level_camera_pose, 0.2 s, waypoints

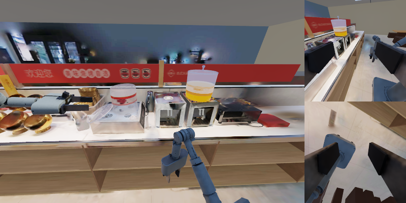R 125 664 374, 1 100 0, 89 -1 46, 62. L -328 232 476, 93 17 32, 32 1 -95, 88. Base. Head 0 25. Camera 768, 0 42 91, 100 -1 0
R531666343501600500589499546062 L418558369593517532532501405088 B500500500 E500500

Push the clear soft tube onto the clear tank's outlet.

R531666343500600500589500546060 B509504497
